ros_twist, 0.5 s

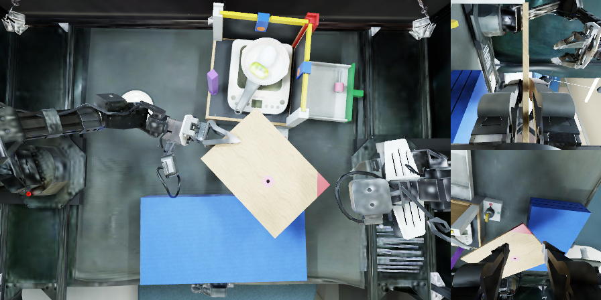R -32 -256 298, -6 32 -95, -99 -15 1, 45. L 65 -32 209, -29 -96 1, 0 1 100, 6. Camera -4 5 848, 8 -2 -100, 0 -100 2

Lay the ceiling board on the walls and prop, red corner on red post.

right_twist: {linear: {x: 0.000, y: 0.000, z: 0.000}, angular: {x: 0.00, y: 0.00, z: 0.00}}
right_gripper: {position: 0.045}
left_twist: {linear: {x: 0.121, y: 0.048, z: 0.043}, angular: {x: 0.00, y: 0.00, z: 0.45}}
left_gripper: {position: 0.000}
